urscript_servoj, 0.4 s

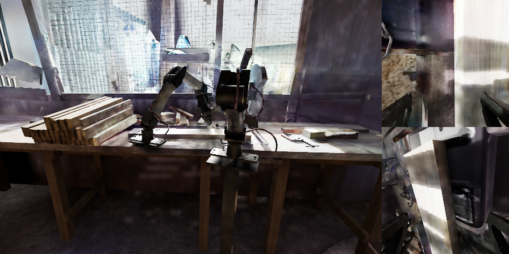R joints 5 39 16 -25 -4 86, 225 -199 86, 66 13 -74, -72 -14 -68, 90. L joints -20 129 103 -64 29 44, 381 12 64, -16 -45 -88, -86 -37 35, 75. Camera -741 -364 356, 88 40 -27, 42 -91 0
servoj([0.0829, 0.6776, 0.2855, -0.4386, -0.0694, 1.4947]) # right
rq_move(0) # right
servoj([-0.3409, 2.2539, 1.7903, -1.1121, 0.4997, 0.7620]) # left
rq_move(41) # left

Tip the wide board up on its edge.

servoj([-0.3427, 2.2422, 1.7955, -1.1313, 0.5270, 0.7615]) # left
rq_move(40) # left
